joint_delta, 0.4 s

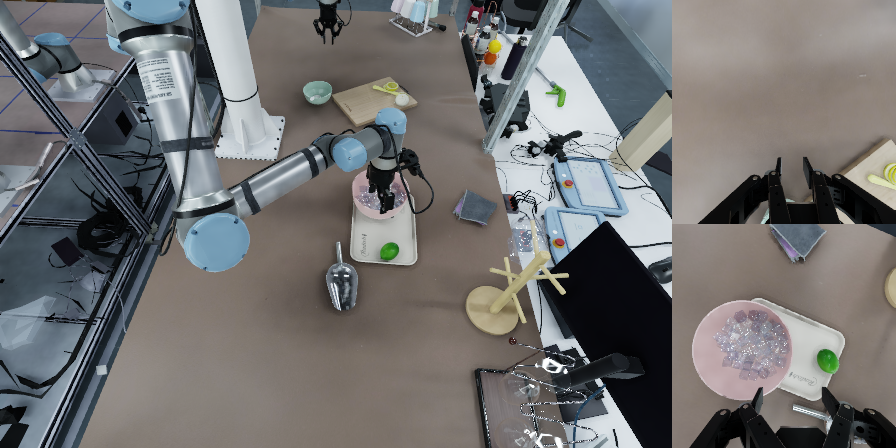R joints 57 -77 106 -93 124 19, 513 -447 154, -1 -4 -100, 37 -93 3, 88. L joints -40 -67 -129 -113 -117 216, 285 506 163, 1 0 -100, 99 -10 1, 36. Camera 425 -1130 1004, -4 57 -82, 100 7 0

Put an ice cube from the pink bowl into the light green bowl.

R441557496503485549500 L500500500500500500501
